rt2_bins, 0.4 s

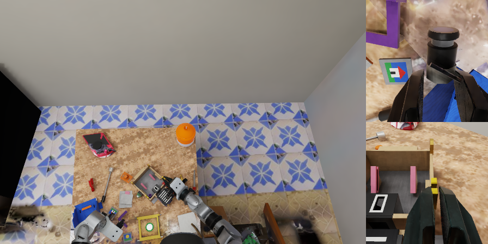R 333 68 58, 65 72 -25, 74 -67 0, 5. L 159 300 37, 2 1 -100, -81 58 -1, 24. Camera 73 13 1146, 44 -3 -90, -3 -100 2

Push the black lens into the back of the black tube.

0 128 128 128 128 128 128 255 153 106 159 113 127 136 255
